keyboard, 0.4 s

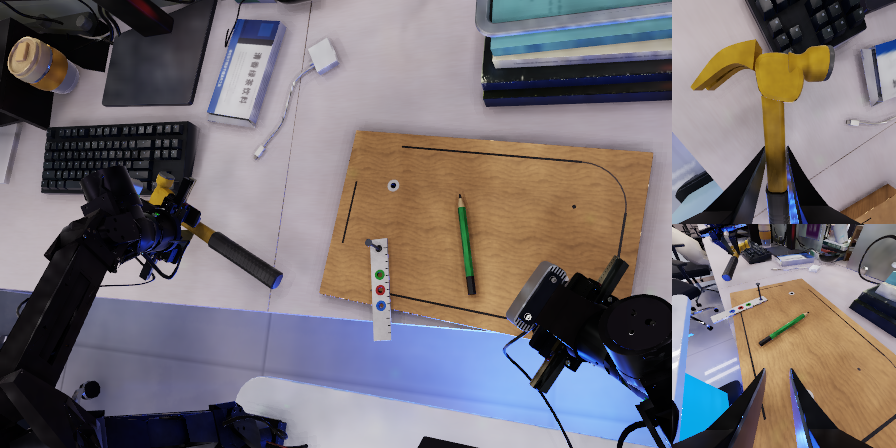R -98 758 99, -71 47 53, 60 -1 80, 27. L -608 760 241, -16 94 31, 59 -16 79, 23. Camera 830, -41 88 25, 91 42 0

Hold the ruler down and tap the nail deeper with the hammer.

L> a19 f30 w1 k6 q20 j1 x23
